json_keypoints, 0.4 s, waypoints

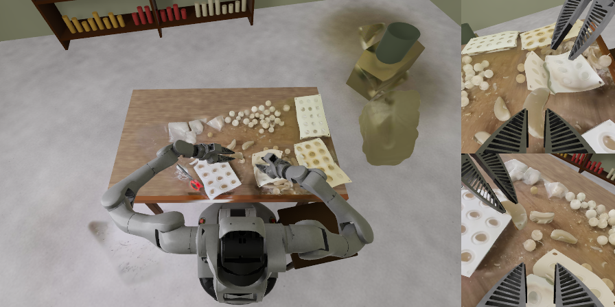R 462 -127 150, 59 41 -69, 70 -68 20, 39. L 509 23 143, 23 -75 -62, -96 -10 -25, 24. Camera -158 20 1288, 51 1 -86, -1 -100 -2
{"right": {"points": [390.7, -176.1, 233.2, 440.9, -106.7, 144.0, 482.7, -147.3, 155.8]}, "left": {"points": [481.2, 112.8, 217.3, 488.2, 21.0, 137.4, 530.4, 25.2, 148.2]}}

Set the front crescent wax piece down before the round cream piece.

{"right": {"points": [466.4, -194.7, 233.1, 508.9, -133.4, 134.2, 542.6, -184.8, 135.9]}, "left": {"points": [552.5, 195.4, 198.9, 582.5, 111.3, 117.0, 612.3, 126.3, 119.3]}}
